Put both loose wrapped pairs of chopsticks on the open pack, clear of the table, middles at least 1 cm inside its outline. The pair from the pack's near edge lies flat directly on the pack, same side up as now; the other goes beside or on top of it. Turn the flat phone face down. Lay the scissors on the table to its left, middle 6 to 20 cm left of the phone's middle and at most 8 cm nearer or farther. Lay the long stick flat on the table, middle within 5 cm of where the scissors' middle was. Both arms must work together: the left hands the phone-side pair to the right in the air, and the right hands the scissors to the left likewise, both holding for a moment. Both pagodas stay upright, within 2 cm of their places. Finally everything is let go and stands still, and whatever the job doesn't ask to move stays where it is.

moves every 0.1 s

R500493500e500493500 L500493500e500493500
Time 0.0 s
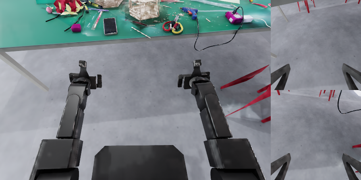C561 R570631345507555583599484502099e579606227 L436631345491553584599514502099e432607228

R501488499e500486499 L499486499e500486499
R501481499e500479499 L499479499e500479499
R501475499e501474499 L500473500e500474499
R501471499e501469499 L500468500e500469500
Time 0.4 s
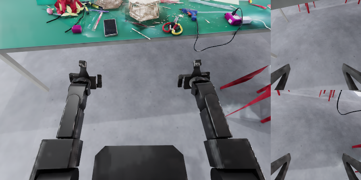C560 R574634345507555583599484501099e582610228 L440634346491554584599514502099e435610228

R501467499e500465499 L499465499e500465499
R500463500e500462499 L499462500e500462499
R501460500e500458499 L500458501e501458499
R501460500e500454499 L501457501e502454499
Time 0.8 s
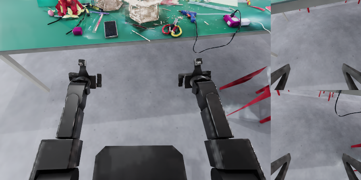C560 R567629346508555583599484501099e576608228 L434631346491555583599513502099e429608229

R501460501e499450499 L501457501e502450499
R500460501e497447499 L500456501e502446499
R499460501e496443499 L500456501e503443499
R500458502e496439499 L500456502e505439499
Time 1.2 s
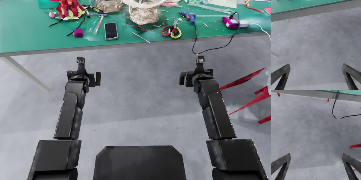C560 R571620346508556583599484502099e581602229 L437621345490555583599513503099e432602229

R500458502e495435499 L501456502e506435499
R500465502e493439499 L500462502e507439499
R499472502e491442498 L500468503e508442498
R499471501e491439498 L499467502e508438498
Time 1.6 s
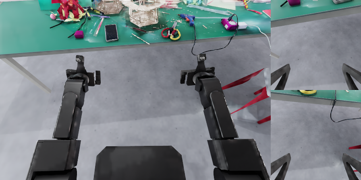C559 R575620352507555584599484502099e586604235 L441622351490554583599513503099e435605234

R499475501e491442498 L499471502e508441498
R499477501e491445498 L499474502e508444498
R499480501e491448498 L499476502e508447498
R500484500e491450498 L499479501e508450498
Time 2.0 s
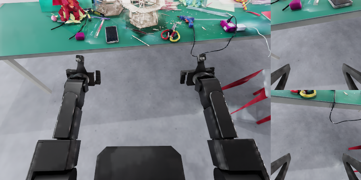C560 R573623348507554584599484502099e584607231 L439624348491553584599513503099e433607231

R500485500e492453498 L499482500e508453498
R499485499e492456498 L499483500e507456498
R499484499e492459498 L499483500e506458499
R499484499e492462498 L499483500e505461498
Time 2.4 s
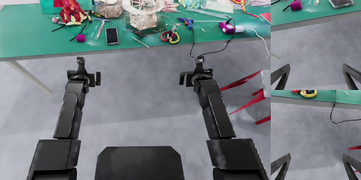C560 R575629347508554584599485501099e584610229 L441629348492553584599514501099e435610231

R500485499e494465498 L499483500e505464498
R501485499e495467498 L500483500e505467499
R502484499e496470498 L500484499e505470499
R501483499e497473499 L501484499e504473499
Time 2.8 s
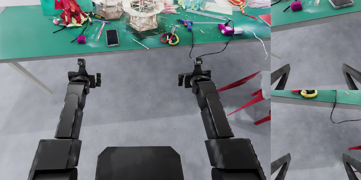C560 R575627349506554584599484503099e585605231 L441628348490553584599514503099e437606230

R501484499e498475499 L501484499e503476499
R501485499e498478499 L500484500e502478500
R500486499e499481499 L500484500e501481500
R500487499e499484499 L500486500e501484499
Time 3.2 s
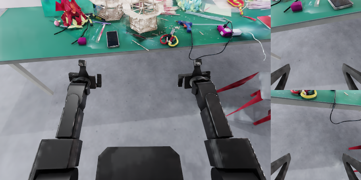C560 R567630351507555583599484502099e575607233 L432630351491554584599514502099e428607233

R499489499e499487499 L500489500e501487499
R499492499e499490499 L500492500e501490499
R499495499 L500495499
R499498500 L501497500
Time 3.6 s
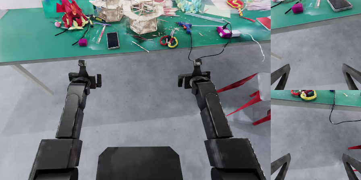C560 R571632350506555583599484503099e582609233 L437632349489554584599514504099e434609231

hold
hold
R504497498499496498460 L504496490498502500460
R509495496497493497460 L507492481494504499460
R524489493494488494460 L512481464490508499460
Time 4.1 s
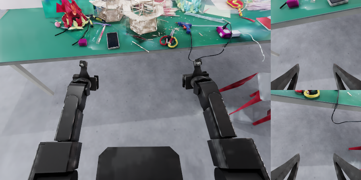C560 R572632349501559580598483512056e587607233 L441633343494562578599511498056e434609228

R533486491492483491464 L516475451487511499466
R541481491492481488479 L515468445487512499481
R541480491491480489494 L518466444486512499495
R539478494491479489500 L518466447488512499500
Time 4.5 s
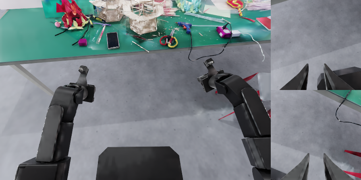C560 R585628342488572568586474543026e608595233 L448625320509581558598504480029e429607218

R541477496491479488500 L518468449488512499500
R541482495489480489500 L512476461491509500500
R540486492488480489500 L509480475496507500500
R540486492488480489500 L505490486498504500500e479491499
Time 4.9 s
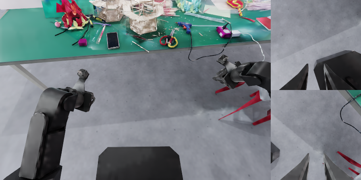C560 R599622338480584550562471573026e626578240 L453617306515588545595499470029e425606213

R541485492488481489500 L502495495e477490501
R540486494489483490500 L501498497500503501500
R537486494490484492500 L504498498
R529490495492488493500 L504498499
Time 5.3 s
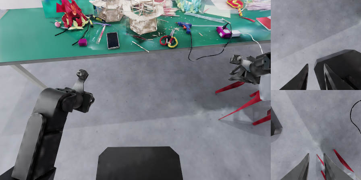C560 R612617334481593531535477591027e634564248 L452617305515588544595499469029e419604214

R524493497494493494500 L504498499e483491503
R512497498497497498500 L502498499e483491503
R506498501e504490503 L499499499500502502500
R505498500e504491501
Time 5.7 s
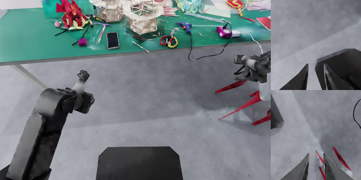C560 R615616333483595527530479593027e635560250 L453617305515588544594500467029e415602215

R505497500
R502496502
R502496502
R502498501
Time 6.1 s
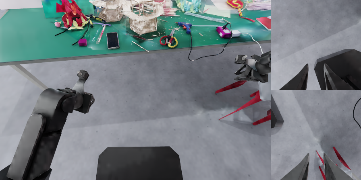C560 R616616333484595527530479593027e636559250 L453617305515588544595500468029e416602215

R502498500
hold
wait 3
B505499501
B510498502
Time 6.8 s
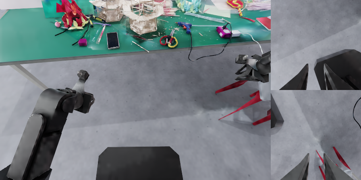C560 R616616333484595527530479593027e636559250 L453617305515588544595499468029e416602215

B515497503
B519496504
B520495504
B520495504
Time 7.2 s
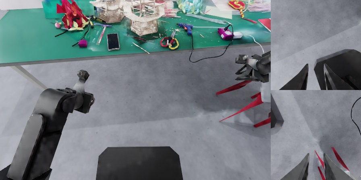C560 R617616335484595527531479593027e636559252 L453617308516588544595499468029e415602218

B520495504
B520495505
B520495505
B520495505
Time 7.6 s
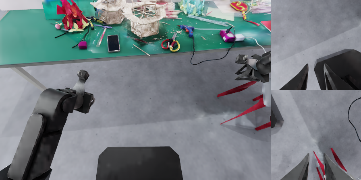C560 R616613334484595527531479593027e636556251 L453614305515588544595499468029e416599215

B520495504
B520495504
B520495504
B521495504
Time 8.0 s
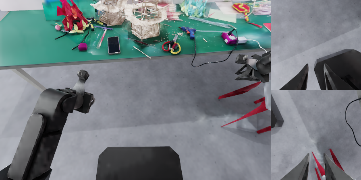C560 R616615333484595527531479593027e636558250 L453616305516588544595499468029e416601215

B521495505
B521495505
B520495504
B520495504
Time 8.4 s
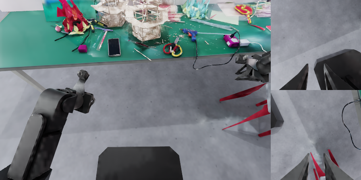C560 R616613331484595527531479593027e635556248 L452615303516588544595499468029e415600214

B520495504
B520495505
B520495505
B520495504
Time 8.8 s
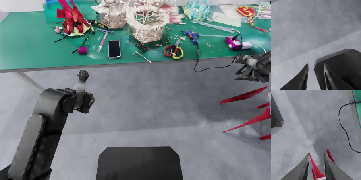C560 R617616333484595527531479593027e636559250 L453618305515588544595499468029e416602215

B520495504
B520495504
B520495504
B520495505
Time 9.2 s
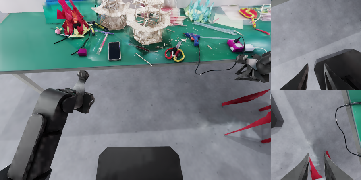C560 R615613333484595527531479593027e635556250 L452615305516588544595499468029e414600215

B520495505
B520495505
B521495504
B521495504
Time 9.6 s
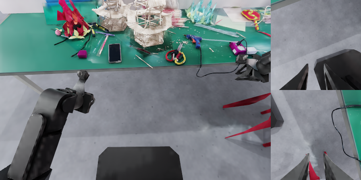C559 R617614336483595527530479593027e637557253 L454615307515588544595499468029e416600217

B521495504
B520495505
B520495504
B520495504
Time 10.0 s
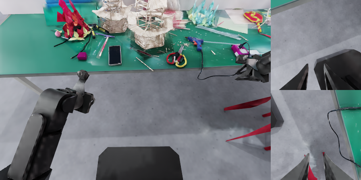C560 R615614333484595527531479593027e635557250 L451615304515588544595499468029e414600214

B520495505
B520495505
B520495504
B520495504
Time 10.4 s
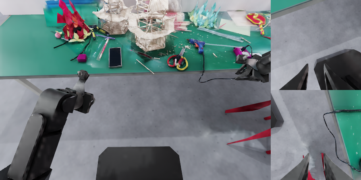C560 R617614334483595527531479593027e637557251 L454616306515588544595499468029e417600216

B520495504
B520495504
B520495505
B520495505
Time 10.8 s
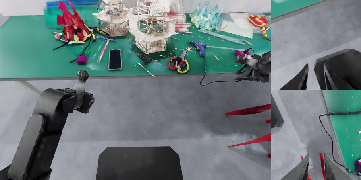C559 R614612337483595527530479593027e635555254 L451614307515588544595499469029e415599217

B520495504
B520495504
B520495504
B520495504
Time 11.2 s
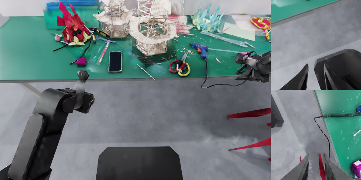C560 R615613337484595527531479593027e634556254 L452615309516588544595499468029e414600220

B520495505
B520495505
B521495505
B521495505
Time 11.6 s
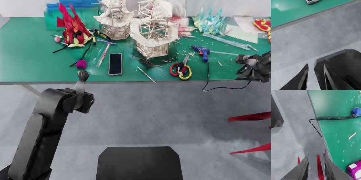C560 R616615334483595527531479593027e636558251 L453616305515588544595499468029e416601215

B521495504
B520495504
B520495504
B520495504
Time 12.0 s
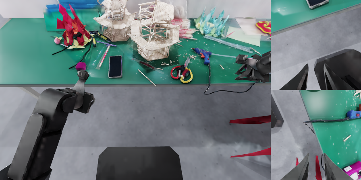C560 R614611337483595527530479593027e635554254 L451612307515588544595499469029e415597217

B520495504
B520495504
B520495505
B520495505
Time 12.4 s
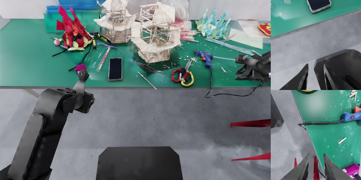C560 R618615332484595527532479592027e636558248 L454617305516588544594499467029e416601215

B520495504
B520495504
B520495504
B520495505
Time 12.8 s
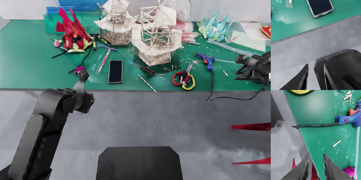C560 R616613334483595527530479593027e637556251 L453614304515588544595499469029e417599214

B520495505
B520495504
B520495504
B520495504
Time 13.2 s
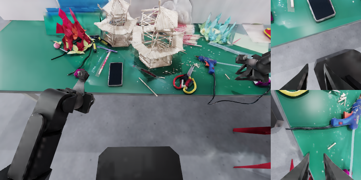C560 R617613335484595527531479593027e636556251 L453614307516588544595499468029e415599217

B520495504
B520494505
B520494505
B520494505
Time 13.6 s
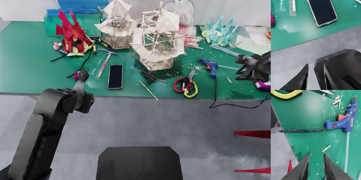C560 R615614333484595527531479593027e634557250 L452616306516588544595499468029e414601216

B520495504
B520495504
B520495504
B520495504
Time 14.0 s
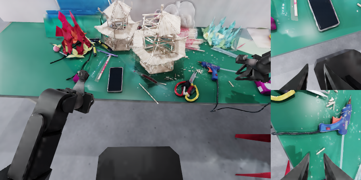C559 R617612335483595527530479593027e637555252 L454613306515588544595499469029e417598216

B520495504
B520495504
B520495505
B520495505
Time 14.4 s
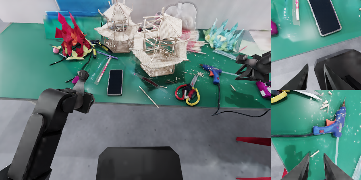C559 R616613333484595527531479593027e635556250 L452615305516588544595499468029e415599215

B520495505
B520495504
B520495504
B520495504
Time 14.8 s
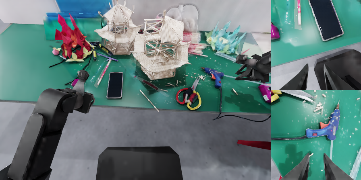C560 R614613333484595527532479592027e633556250 L451614306516588544594499467029e412599217

B520495504
B521495505
B521495505
B521495504
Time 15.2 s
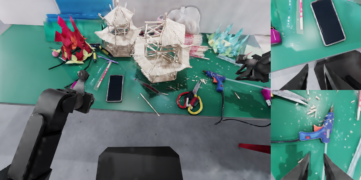C560 R615613332484595527531479593027e634556249 L451615304516588544595499468029e414600214

B520495504
B520495504
B520495504
B520495505
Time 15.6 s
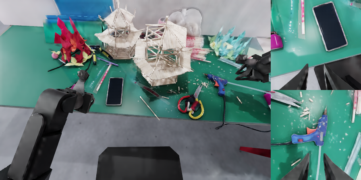C560 R617612334484595527531479593027e636555251 L453614306516588544595499467029e415599217

B520494505
B520494505
B520494504
B520495504
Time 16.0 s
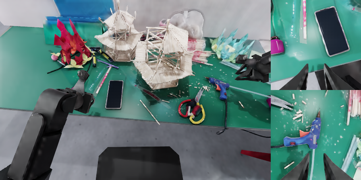C560 R615612334484595527531479593027e634555251 L451613306516588544595499468029e414598217

B520495504
B520495504
B520495505
B520495505
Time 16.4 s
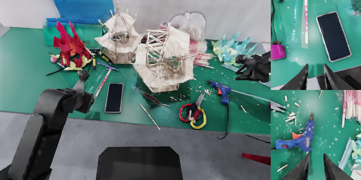C560 R618614334484595527531479593027e638557250 L455615305516588544595499468029e417600215

B520495505
B520495504
B520495504
B520495504
